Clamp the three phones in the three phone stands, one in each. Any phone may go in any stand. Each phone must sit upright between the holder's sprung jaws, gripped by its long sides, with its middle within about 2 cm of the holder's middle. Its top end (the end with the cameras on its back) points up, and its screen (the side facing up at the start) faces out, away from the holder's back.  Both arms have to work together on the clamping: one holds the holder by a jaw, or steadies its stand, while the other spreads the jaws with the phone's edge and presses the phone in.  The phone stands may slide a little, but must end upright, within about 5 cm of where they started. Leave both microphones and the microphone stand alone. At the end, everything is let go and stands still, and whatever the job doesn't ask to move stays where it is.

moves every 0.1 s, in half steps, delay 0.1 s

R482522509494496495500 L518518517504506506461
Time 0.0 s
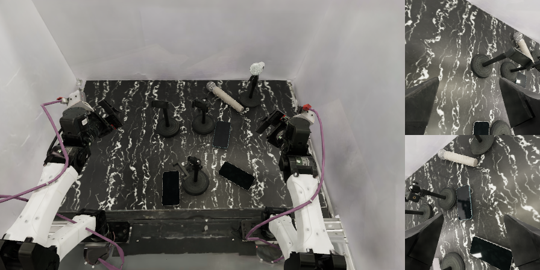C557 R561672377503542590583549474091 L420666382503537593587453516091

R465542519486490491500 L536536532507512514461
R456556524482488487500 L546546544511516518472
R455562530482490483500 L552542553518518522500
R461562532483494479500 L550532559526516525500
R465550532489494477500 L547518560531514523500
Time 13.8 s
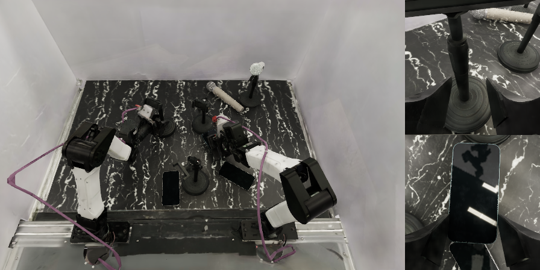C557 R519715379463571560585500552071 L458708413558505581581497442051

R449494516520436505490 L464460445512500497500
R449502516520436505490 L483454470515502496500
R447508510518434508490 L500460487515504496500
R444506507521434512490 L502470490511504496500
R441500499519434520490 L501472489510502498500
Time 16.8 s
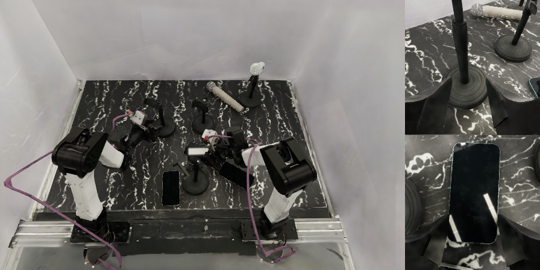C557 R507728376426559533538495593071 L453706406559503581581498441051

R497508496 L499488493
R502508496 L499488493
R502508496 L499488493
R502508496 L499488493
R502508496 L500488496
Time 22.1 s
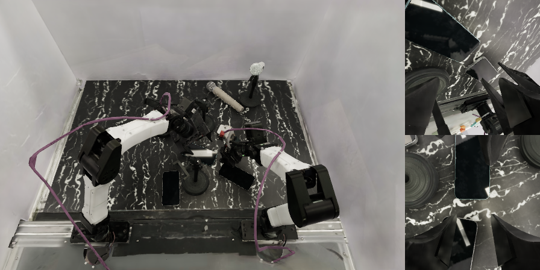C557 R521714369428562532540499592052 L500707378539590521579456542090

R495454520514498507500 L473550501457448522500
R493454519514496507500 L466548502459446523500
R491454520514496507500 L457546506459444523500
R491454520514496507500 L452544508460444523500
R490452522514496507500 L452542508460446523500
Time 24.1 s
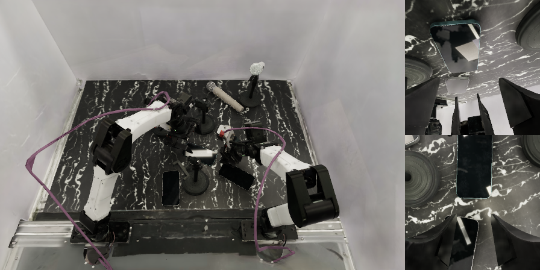C557 R521714369428563531539500592052 L493714385523597505540486591090

R482458514512494508500 L479528479486498516500
R482460514512494508500 L479528479486498516500
R482460514512494508500 L481528480486498516500
R482460514512494508500 L481528480486498516500
R482460514512494508500 L481528480486498516500
R482460514512494508500 L481528480486498516500
R485464513510496507500 L481528480487498514500
R489472508508496506500 L482526483487498514500
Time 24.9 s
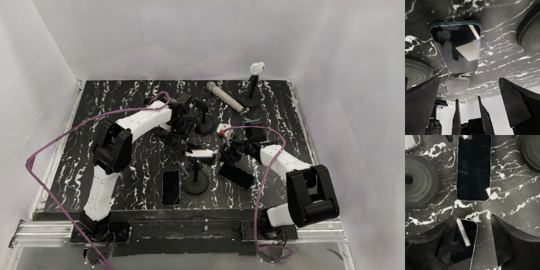C557 R520712370427561530538499592052 L493714385522597504540487591090

R496480505507498503500 L483520483488498512500
R496484503505500503500 L483520483488498512500
R498486504506500501500 L485518484490498511500
R498486504 L485518484490498511500
R498486504 L485516484490498511500
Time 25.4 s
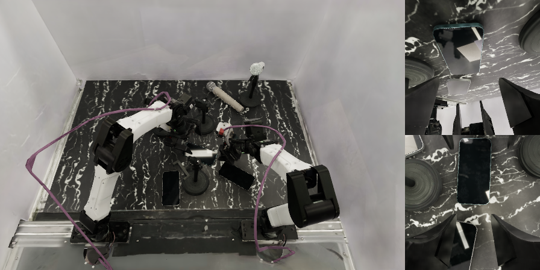C557 R519710370426560530537499593052 L493715384521598503540489591090

R500488504 L485518484490498511500
R500488504 L485518484490498511500
R500486504 L485518484490498511500
R500488504 L485518484490498511500
R500488504 L485518484490498511500
R500488504 L486516487491500509500
R500488504 L489510490495500506500
R500488504 L494504495
R500488504
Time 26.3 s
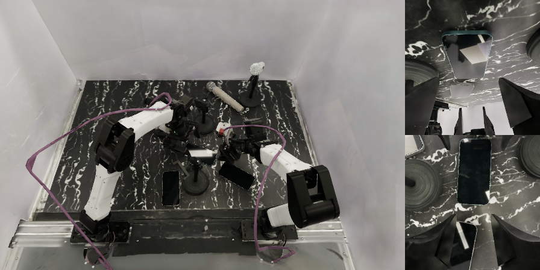C557 R519710370426560530537499593052 L491717383517599499539494592090

R500492504
R500496504
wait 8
L495522502499500502500
L490542507499498502500
L491552509
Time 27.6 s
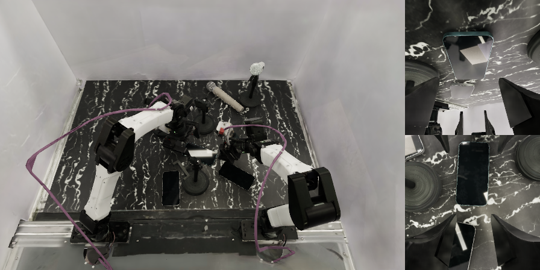C557 R519708370425559531537497593052 L490718382516599499539495592090

L492554512
L494552517500498500500
L495550515
L500542515
L499538511
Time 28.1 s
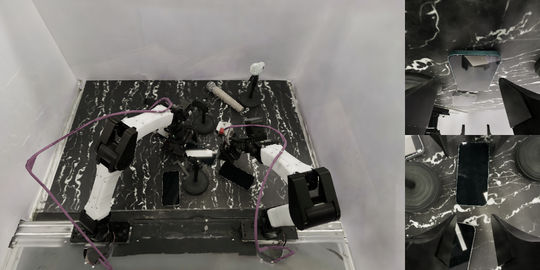C557 R519708370425559531537497593052 L488725382515599497538497592090

L501534512
L499536511
L498536510
L501526512
L504514511504500497500
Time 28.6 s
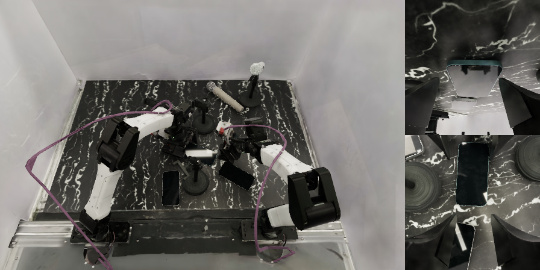C557 R519708371425559532537497593052 L488728382515599497538497592090

L506510511
L506510511
L504510511
L503510508
L503510508
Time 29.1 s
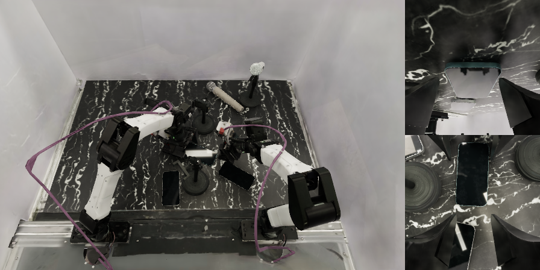C557 R519708371425559532537497593052 L488728383515599498538496592090

L501510507
L501510507
L501510507
L503508508
L503508508
L503508508
L501508507
L500508504
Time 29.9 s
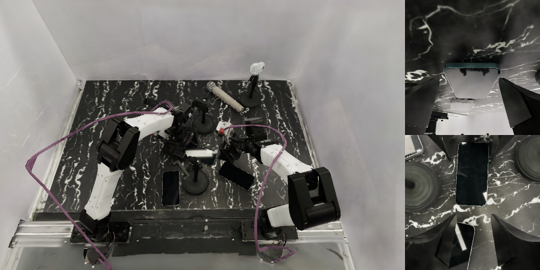C557 R519708371426559532537497593052 L489729383515599498538496592090

L500508504
L500508504
L500508504
L502506505
L500506504
L500506504
L500506504
L500506504
L500506504
L500516504500500500496
L500526504
L499526502500502500491
L498522499499502502493
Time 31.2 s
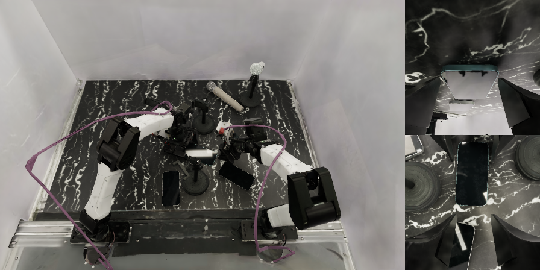C557 R519708371426559532537497593052 L489730383516599499538495592086

L498516499499502502495
L498516504
L498516504
L500516504
L500516504502500501460
L498514504502500501460
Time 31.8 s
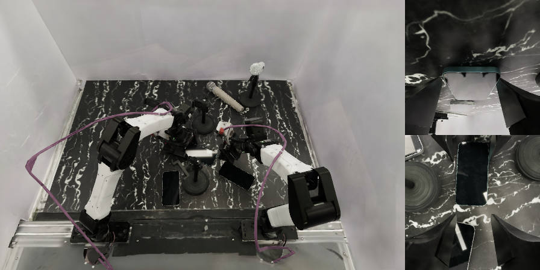C557 R519708371426559532537497593052 L489730383516599498538495592076

L505508509504500500460
L508502515505500498460
L508502517505500498460
L508502517505500498490
L509472509504500500490
L510444502502500501490
L510436502
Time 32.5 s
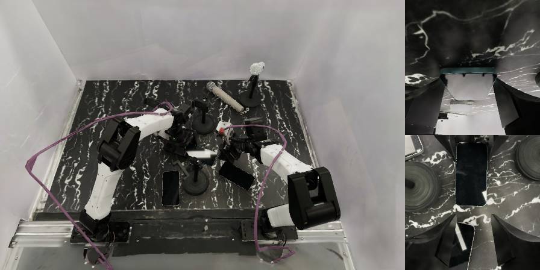C557 R519708371426559532537497593052 L489730383516599499538495592071

L520414494
L528402487
L534390483
R505482504501506507500 L540412481503516495490
R509464509501510512500 L537446478506530492490
